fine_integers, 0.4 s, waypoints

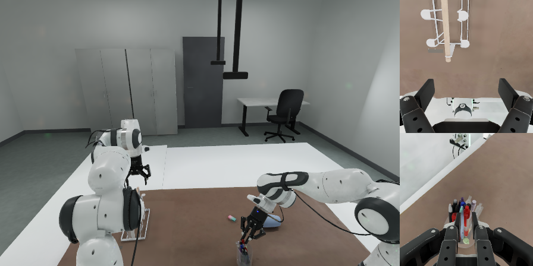R 312 -88 143, -41 58 -71, 79 61 4, 20. L 513 436 337, -15 -3 -99, 5 -100 3, 88. Camera -411 180 976, 93 -7 -36, -7 -100 0
31193,-8848,14276,-10490,-21724,-4875,1974,51326,43581,33688,31004,762,-2365,8794

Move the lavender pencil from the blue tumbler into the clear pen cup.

33424,-10903,18940,-12085,-22523,-3087,1962,51325,43579,33691,31005,762,-2365,8801
